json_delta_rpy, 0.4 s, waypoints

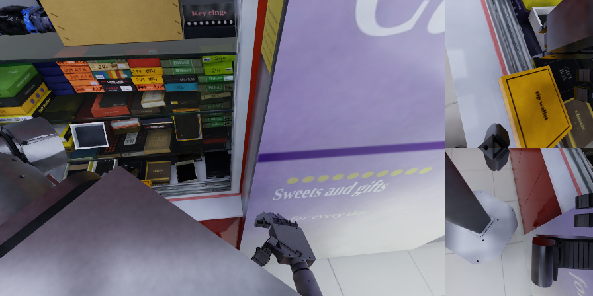R 287 45 167, -38 34 -86, -92 -8 38, 122, tips -60 -29 152, -102 -168 146, -77 -187 143, -6 -90 63. L 190 621 83, 6 3 -100, 61 79 5, 121, tips -61 51 146, -92 187 128, -70 213 122, -11 105 32. Base. Head 34 49. Camera 49 36 879, 54 37 -75, 57 -82 0

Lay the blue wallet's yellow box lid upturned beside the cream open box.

{"right": {"position": {"x": -0.1, "y": 0.1, "z": 0.1}, "rotation": {"roll": 0.0, "pitch": -0.1, "yaw": 0.0}, "grip": 1.00, "thumb": {"thumb_x": 0.4, "thumb_y": -0.9, "thumb_z": -0.2}, "index": {"index_x": 0.4, "index_y": 0.6, "index_z": 0.1}, "ring": {"ring_x": 0.1, "ring_y": -0.2, "ring_z": 0.6}}, "left": {"position": {"x": 1.0, "y": 3.4, "z": -23.4}, "rotation": {"roll": -5.3, "pitch": 6.2, "yaw": -0.2}, "grip": 0.96, "thumb": {"thumb_x": 0.3, "thumb_y": 0.2, "thumb_z": -0.1}, "index": {"index_x": 0.5, "index_y": -0.8, "index_z": 0.2}, "middle": {"middle_x": 0.5, "middle_y": -0.8, "middle_z": 0.4}, "ring": {"ring_x": -0.1, "ring_y": 0.0, "ring_z": -0.2}}, "head": {"pan": -0.1, "tilt": 0.0}}
